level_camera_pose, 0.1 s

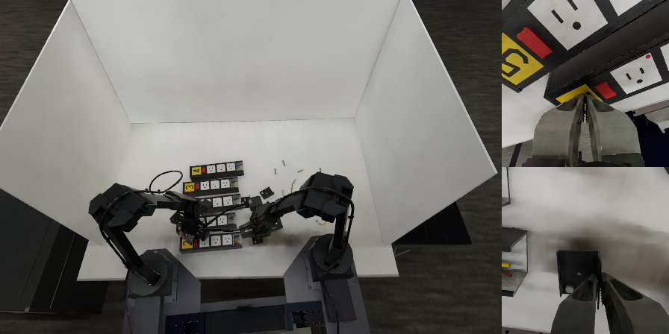R 17 1021 280, 2 100 -2, 97 -1 24, 1. L -255 1014 260, -18 93 -31, 86 0 -51, 0. Camera 1071, -2 87 49, 100 2 0
R504755320502600498597499524001 L436753315482593469586500449000

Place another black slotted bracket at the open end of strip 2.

R499759318501600499599499511000 L436754314482593468586500450000
